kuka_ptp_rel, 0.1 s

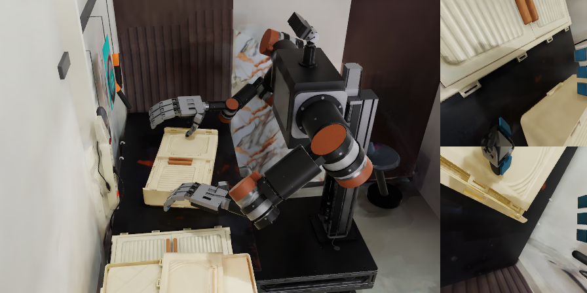R joints 112 -70 35 79 -89 -38 -87, 503 -344 135, 29 -33 -90, -87 30 -38, 140, tips -101 -35 149, -163 -200 128, -134 -218 126, -104 -235 124. L joints -142 -82 30 86 55 -74 57, 423 164 62, 10 -10 -99, 99 0 10, 144, tips -104 36 147, -157 204 127, -127 222 126, -95 234 127. Camera 501 1559 1322, -9 -82 -56, -99 11 0

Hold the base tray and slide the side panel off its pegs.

R: PTP_REL {A1 -0.78, A2 -0.71, A3 -0.28, A4 0.29, A5 -0.74, A6 -1.34, A7 -0.35}
R: GRIP(141.5)
L: GRIP(144.5)
